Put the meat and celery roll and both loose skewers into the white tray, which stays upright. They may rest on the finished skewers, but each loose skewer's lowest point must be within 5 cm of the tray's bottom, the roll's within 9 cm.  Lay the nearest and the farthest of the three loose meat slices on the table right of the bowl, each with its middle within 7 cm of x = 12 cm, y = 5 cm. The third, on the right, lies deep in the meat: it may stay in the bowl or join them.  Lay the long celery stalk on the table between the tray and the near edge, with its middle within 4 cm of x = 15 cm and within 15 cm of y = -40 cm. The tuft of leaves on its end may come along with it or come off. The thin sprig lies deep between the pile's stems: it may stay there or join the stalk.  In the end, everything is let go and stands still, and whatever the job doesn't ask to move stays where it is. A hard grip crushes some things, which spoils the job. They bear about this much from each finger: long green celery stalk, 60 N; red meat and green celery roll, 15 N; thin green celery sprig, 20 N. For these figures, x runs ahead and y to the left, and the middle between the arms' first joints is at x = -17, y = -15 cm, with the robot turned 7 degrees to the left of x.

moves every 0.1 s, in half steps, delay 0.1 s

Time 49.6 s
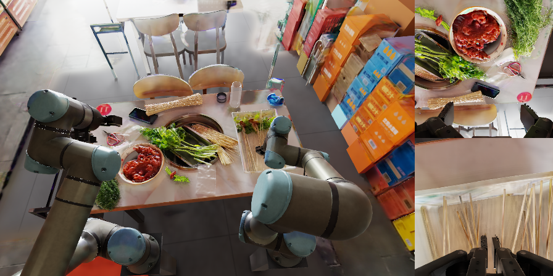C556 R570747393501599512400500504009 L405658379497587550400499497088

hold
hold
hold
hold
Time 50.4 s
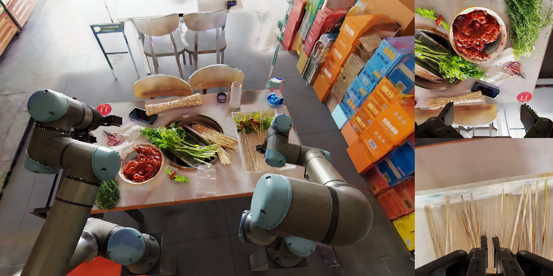C556 R569742393501599512400500504010 L405658379497587550400499497088

R428412484504480501540
R387450473508464503538
R352488466509454506526
R351492468509456506513
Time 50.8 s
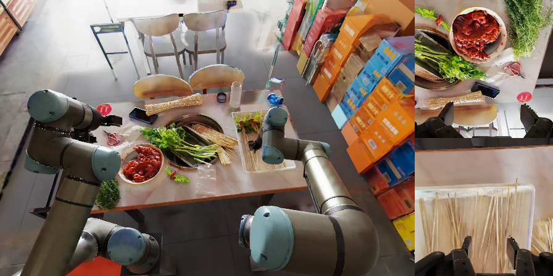C556 R552729389497599515401499487061 L405658379497587550400499497088

R352500466509456506500
R352498464508456503500
R352500464508456503500
R350500465508456503500
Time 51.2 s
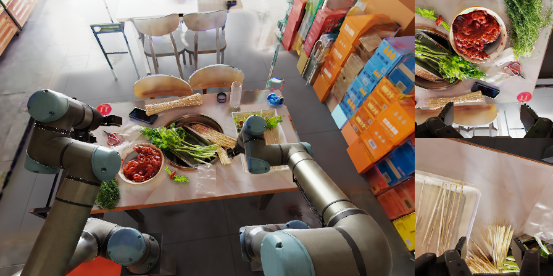C556 R525729383489598518408497460062 L405658379497587550400499497088

R352498466509456506500
R350498465507456505500
R352498466507456505500
R350498465507456505500
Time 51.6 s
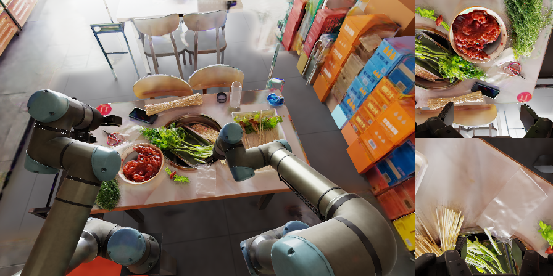C556 R498729377481596519423497436062 L405658379497587550400499497088

R352500466509456506500
R350502465510456504500
R360524473508458503500
R368542478508458503500
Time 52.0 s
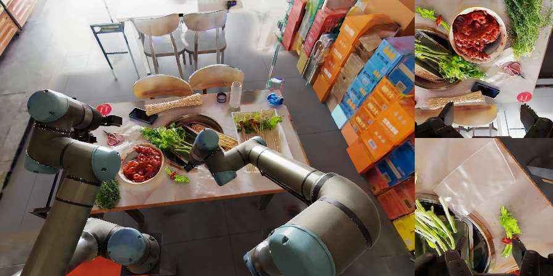C556 R472729371473595518443500418062 L405658379497587550400499497088

R400572494504474503500
R421584501502488502500
R454580509
R470564507
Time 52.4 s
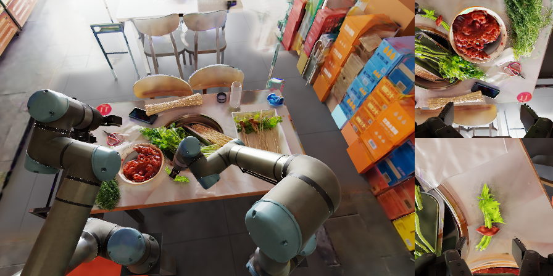C556 R456743371470594516453500412062 L405658379497587550400499497088

R489532504
R496514501
hold
hold
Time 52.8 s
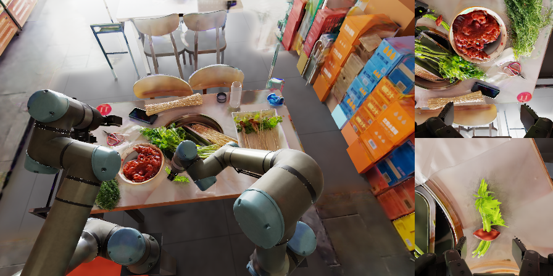C556 R455747372470594516453500412062 L405658379497587550400499497088

R495514503
R491528507
R486544510
R486548512
R486548510
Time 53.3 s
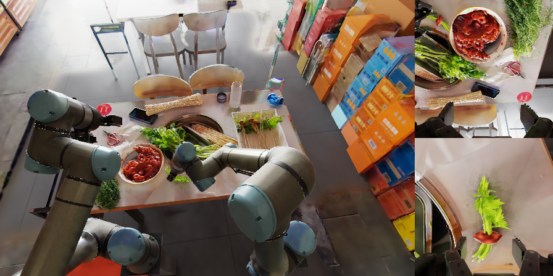C556 R453753373470594516453500412062 L405658379497587550400499497088

R489542508
R489536506
R489532506
R493520503500498500484
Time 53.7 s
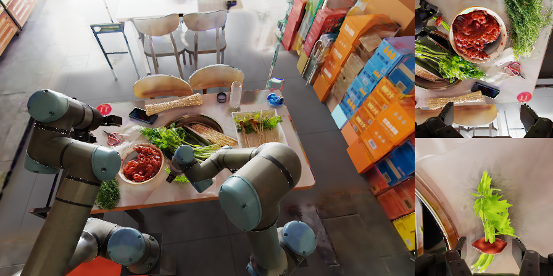C556 R451760375470594516453500412062 L405658379497587550400499497088

R498510500500498500484
R500502500500498500485
hold
hold
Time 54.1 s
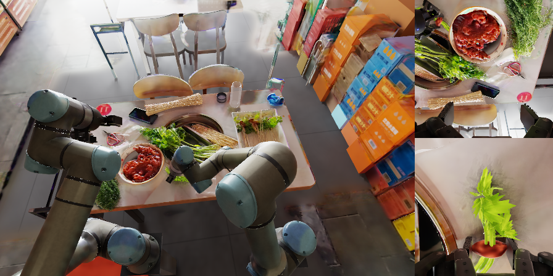C556 R450761375470594516454500411046 L405658379497587550400499497088

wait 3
R502484498
R505468497
R512440490
R516426486
R519430485
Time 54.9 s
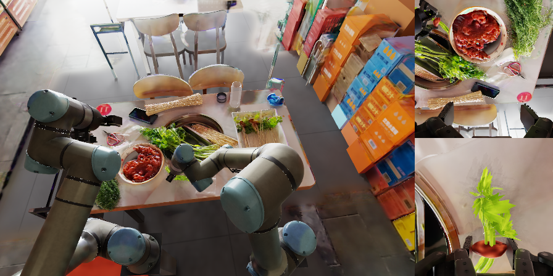C556 R452753373470594516454500411046 L405658379497587550400499497088

R514446486
R508472491
R503486496
hold
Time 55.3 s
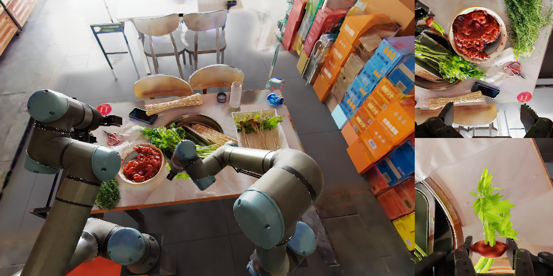C556 R454747372470594516453500411046 L405658379497587550400499497088

hold
R517486505
R533474507
R572452520
R597438526
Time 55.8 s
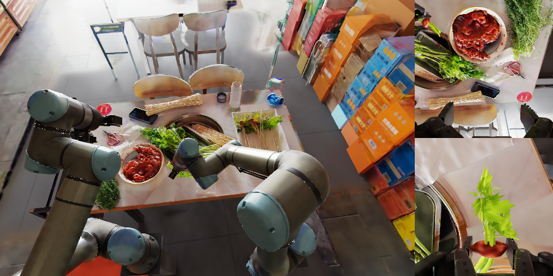C556 R459743373470594516454500411046 L405658379497587550400499497088

R628434535502498500500
R636442536502496500500
R645462540500488500500
R647472540500484500500
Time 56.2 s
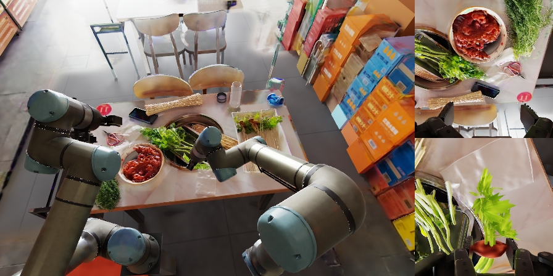C556 R483732379469594515456500410046 L405658379497587550400499497088

R651488541500480500500
R651494541500482500500
R651500541500482500500
R651498541500482500500
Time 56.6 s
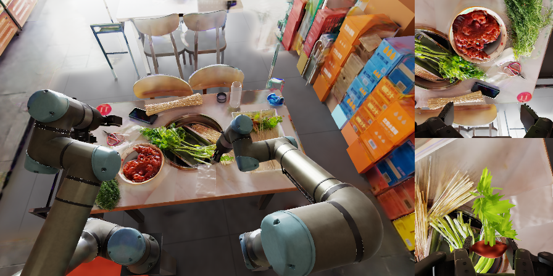C556 R511731387468594511467500406046 L405658379497587550400499497088

R651498541500480500500
R651498541500480500500
R651498543502480500500
R653498541502482500500
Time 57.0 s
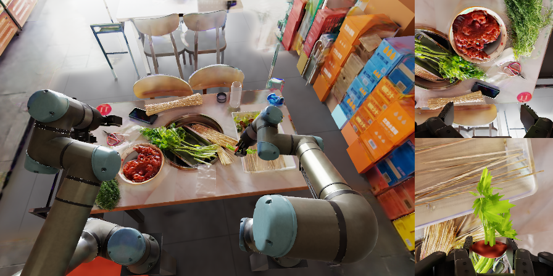C556 R535731393467594508478500403046 L405658379497587550400499497088

R634516538500482500500
R615532531500484500500
R574558520498490500500
R546570514
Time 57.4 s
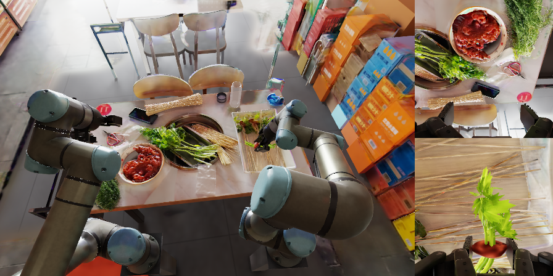C556 R560735400466594504489500401046 L405658379497587550400499497088

R515572505
R508564501
R502536498500500500518
R502516500500500500518
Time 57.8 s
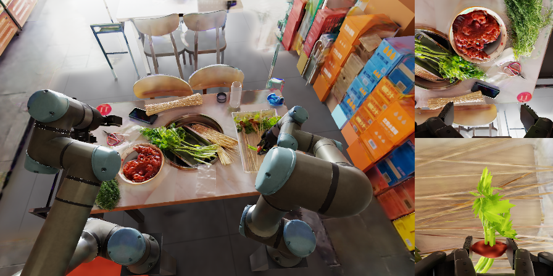C556 R561746401466594504489500401047 L405658379497587550400499497088

R502502500500500498517
R500500500
hold
hold
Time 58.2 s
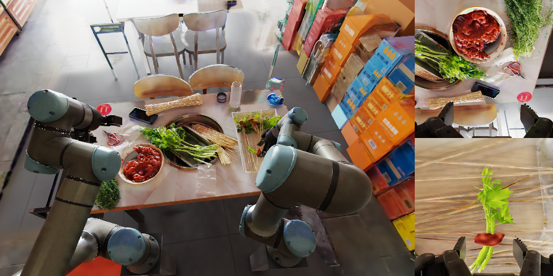C556 R562746401467594504489500401064 L405658379497587550400499497088

hold
hold
R500480500
R500460500
R470432509500502498460
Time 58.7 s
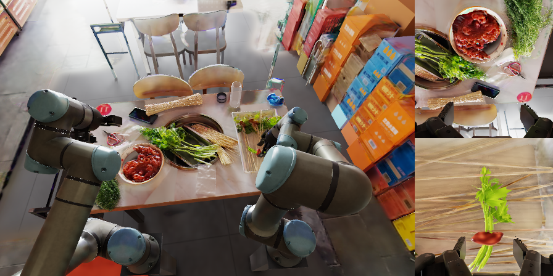C556 R561744400467594504489500401064 L405658379497587550400499497088

R441420517499506494460
R392444529498510489460
R369478535496514485469
R350506538496514485484
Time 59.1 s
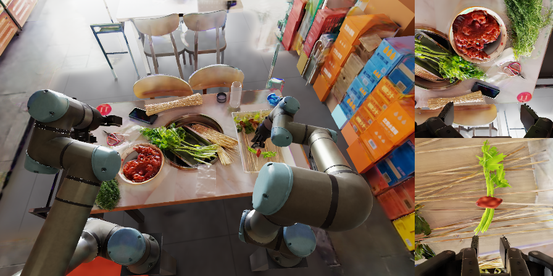C556 R545734404472596504483499401023 L405658379497587550400499497088

R350504538497514483492
R350504538496514485500
R350504538495514483500
R352506539494514485500
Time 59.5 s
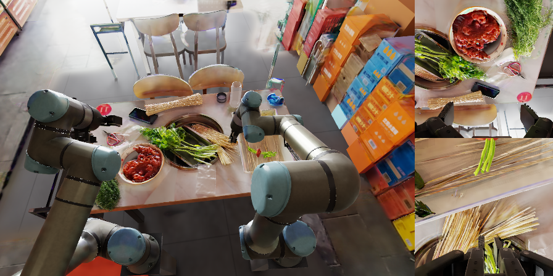C556 R518735411482598504474499403015 L405658379497587550400499497088

R350504538495514483500
R350506538496514485500
R350504538496514485500
R358520536496514485500
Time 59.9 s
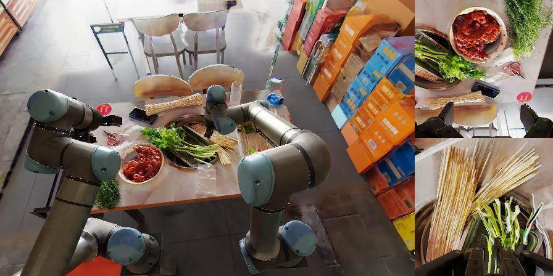C556 R491735418492600502466499406015 L405658379497587550400499497088

R365534533495516483500
R403566525496510487500
R432586517499504494500
R473586506
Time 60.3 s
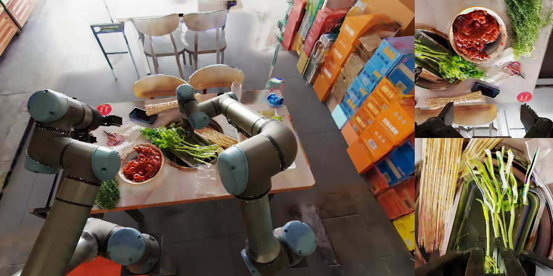C556 R472745423500600500460500408015 L405658379497587550400499497088

R487568504
R500538500
R500520500
hold
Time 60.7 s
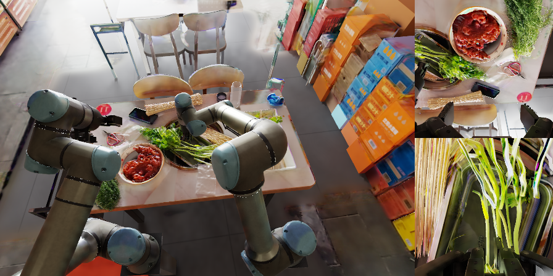C556 R470753423500600501460500408015 L405658379497587550400499497088

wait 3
R502518502498498500500
R501534504
R501544506498496500500
R501540506
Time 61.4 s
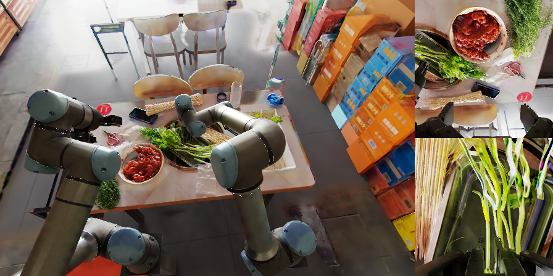C556 R471758424500600500461500408015 L405658379497587550400499497088

R502538502
R502534500
R500522500500498500485
R500508500500498500485
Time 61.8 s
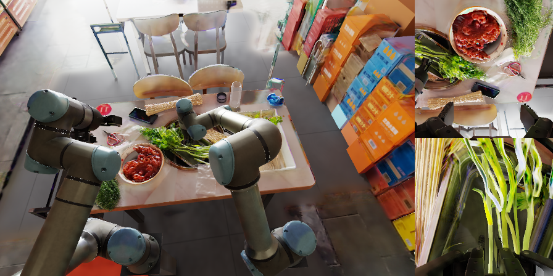C556 R471764424500600500462500408014 L405658379497587550400499497088

R500500500500500500486
R500500500500500500495
R500500500500500500495
R500500500500500500495
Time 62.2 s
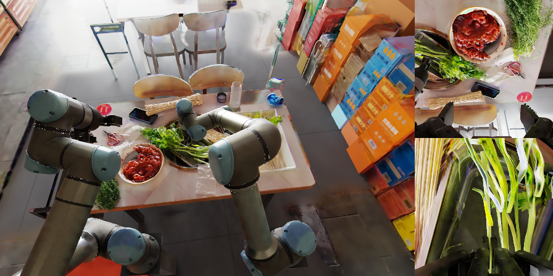C556 R471764424500600500462500407004 L405658379497587550400499497088

hold
R503492507
R506484513
R507472517
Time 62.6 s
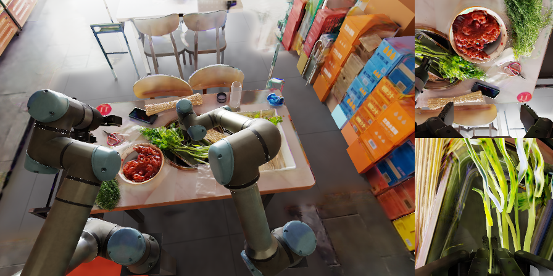C556 R471764424500600499462499407004 L405658379497587550400499497088

R507464517
R504454513
R501446508
R498434502
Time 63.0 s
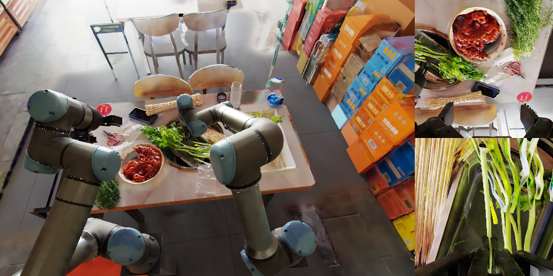C556 R472757426500600499462499407004 L405658379497587550400499497088

R498426500
R498428498
R496436497
R498462498
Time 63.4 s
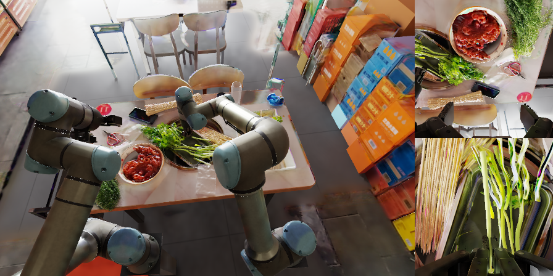C556 R472745426500600499462499407004 L405658379497587550400499497088

R498480500
R500494502
R500496502
R500496502
R500496502
R500496502
hold
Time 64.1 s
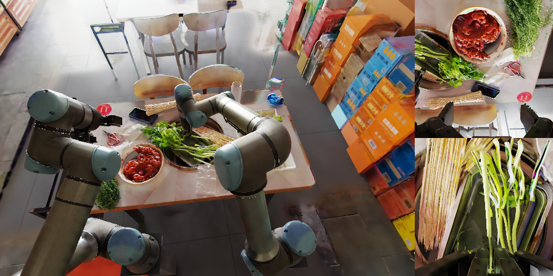C556 R472743426500600499462500407004 L405658379497587550400499497088

hold
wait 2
R514492490
R528486478
R561476451
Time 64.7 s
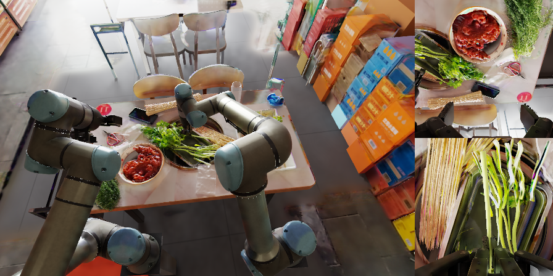C556 R474741424500600500462500408004 L405658379497587550400499497088

R582470434
R605470416504494499495
R612478411508488499495
R617490406511482498495
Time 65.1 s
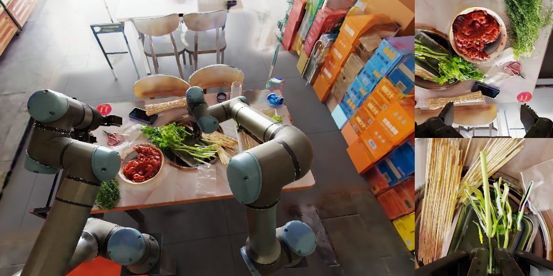C556 R490737411500600502465502406004 L405658379497587550400499497088

R617496406511482498495
R617500406511482498495
R617502406511484498495
R616502407511484498495
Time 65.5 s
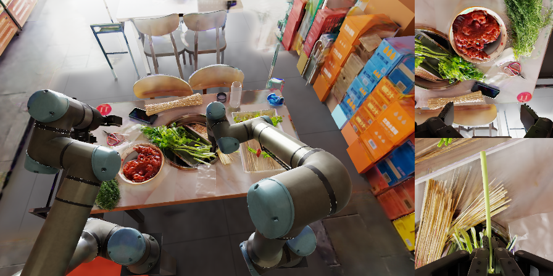C556 R511736394501600509475509404004 L405658379497587550400499497088

R617502406511484496495
R617500406511482498495
R617500406512482498495
R614502407512482498495
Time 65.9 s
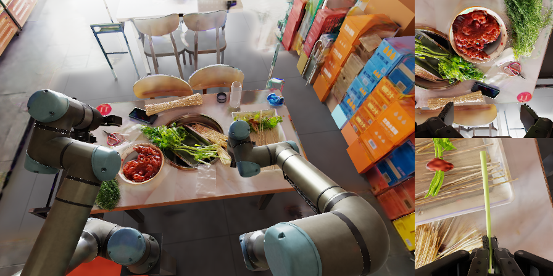C556 R533736377501599516486516402004 L405658379497587550400499497088

R615502405512484498495
R600518419509484497495
R588532431509486497495
R553560460504490499495
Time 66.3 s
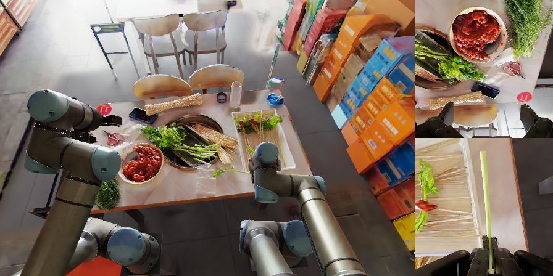C556 R551738362501597523496523403004 L405658379497587550400499497088

R532574479
R506588499
R503588505
R497576506
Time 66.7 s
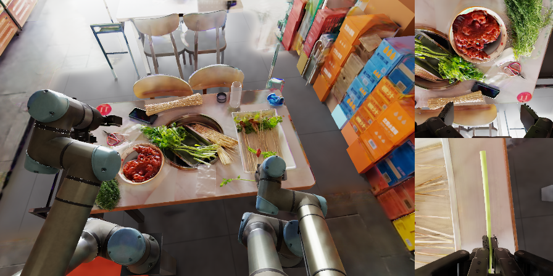C556 R555752361501597525498525403004 L405658379497587550400499497088

R497564504
R498536500500500500514
R500518498498500500510
R500502498500500500510
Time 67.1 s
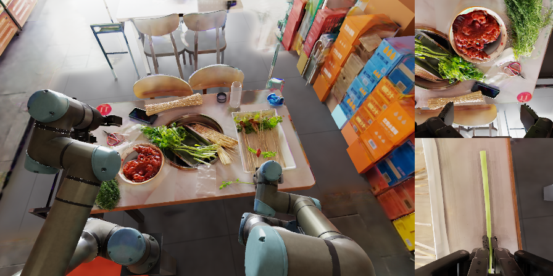C556 R555759362501597525498525403015 L405658379497587550400499497088

hold
hold
R499502496
R499502496
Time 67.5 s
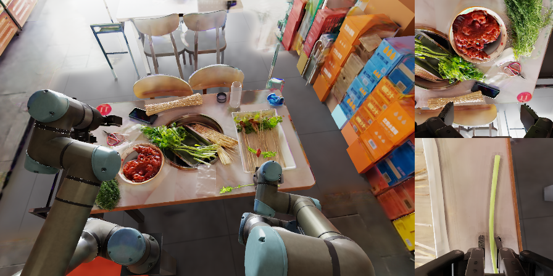C556 R555759362501597525498525403014 L405658379497587550400499497088

hold
hold
hold
R500484498 L499518504496502497460
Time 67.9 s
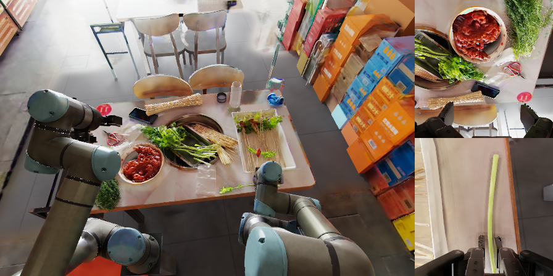C556 R555760361501597524498524403014 L405658379497587550400499497088

R501466496 L499538508492502497460
R501430494 L497582520483506493461
R501410492 L496610526477506490478
R505394495 L495638532472510485494
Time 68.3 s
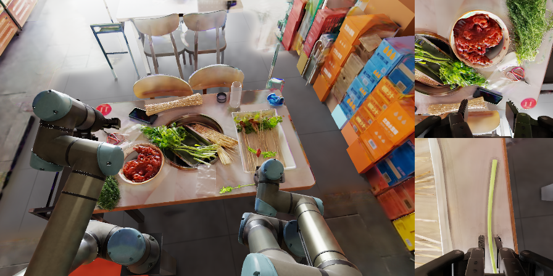C556 R555750360500597524498524403014 L405670381502591542400503500047

R511396498 L495642532470510485500
R530396517497518508540 L495648534470510485500
R545396532495538515540 L495648534470510487500
R566398553492558523540 L495648534470510485500
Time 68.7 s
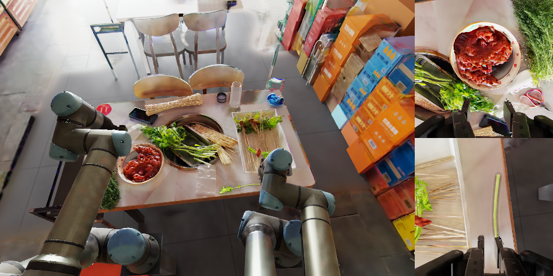C556 R560731362499597522487522403029 L404696387513596525401512504047

R575402561492562527540 L495648534468510485500
R582404568491564529540 L495648534468508485500
R582402568492564527532 L497646532470510487500
R577408563492560525520 L504630525479508491500
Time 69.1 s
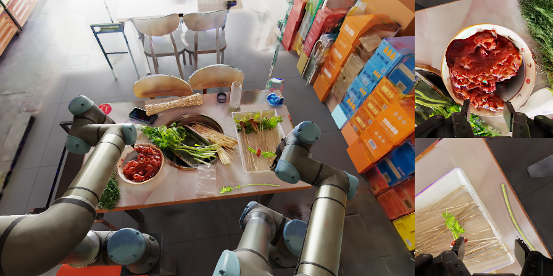C556 R574714373490598520448512415080 L404722393523597504403522507047

R575412561492556525507 L510620516487506494500
R555436545495542519500 L513590506494500497500
R539454533496530513500 L514568502
R516480515499514506500 L508532499
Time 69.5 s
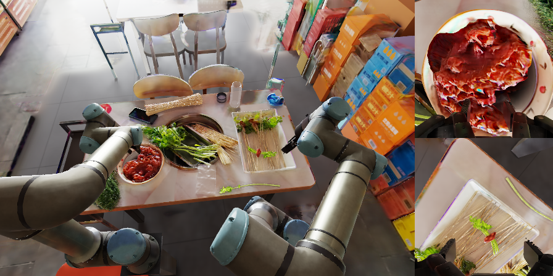C556 R584701382484597519425501433087 L405740395525597498404526507047

R509490508500506502500 L504516499
hold
hold
hold
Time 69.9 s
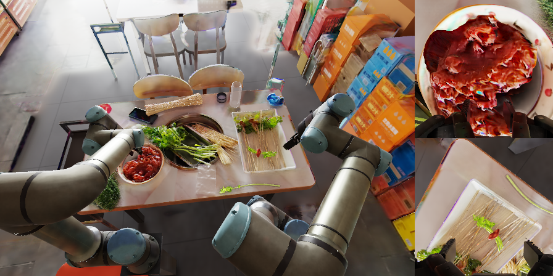C556 R585700383483597520424500435087 L406742395526597498404526507047

hold
L506516499
L511532498
L512540498
L511538498
L510532500
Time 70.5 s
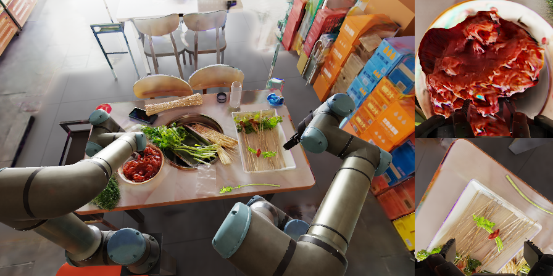C556 R585700383483597520424500435087 L408748395526597498404526507047

L508532499
L506520501
L502510498
L500502498498500500460
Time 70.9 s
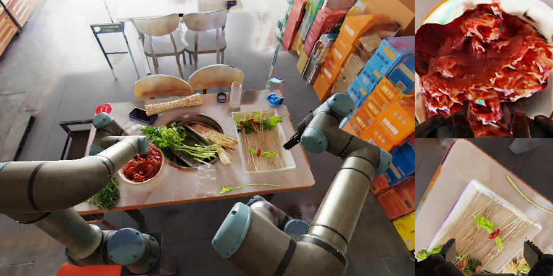C556 R585700383483597520424500435087 L409751395526597498404526507048

L500502498498502500460
L498502498498500500460
L499500496500500500461
L496502497500502500461
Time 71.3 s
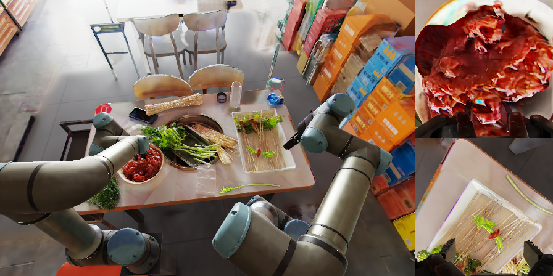C556 R585700383483597520424500435087 L409751395527596498404527507040

L496498497500500502461
hold
hold
hold
